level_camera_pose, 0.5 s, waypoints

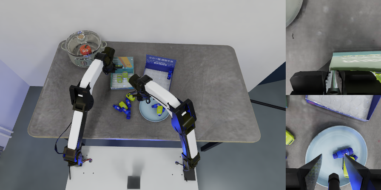R 57 895 455, 23 95 20, 97 -24 0, 44. L -195 923 671, 0 94 34, 100 -1 2, 2. Camera 981, 2 88 47, 100 -2 0
R514724364523595520597476500044 L451731418500594534600499502002

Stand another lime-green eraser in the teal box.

R526724356529595489595471493045 L451731418500594534600499502000
